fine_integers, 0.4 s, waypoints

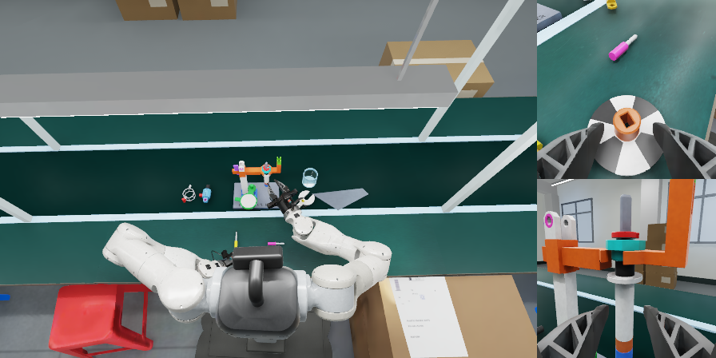R 518 -49 195, 87 49 2, 49 -87 1, 34. L 217 76 40, 36 -63 -69, -86 -51 2, 45. Camera -152 -30 1395, 50 0 -86, -2 -100 -1
51775,-4866,19525,-19191,-5034,-19554,3433,21706,7612,3987,22408,-12572,9421,4499

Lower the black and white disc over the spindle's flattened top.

51786,-4853,19529,-19183,-5023,-19550,3478,22477,6528,2574,22417,-12578,9409,0
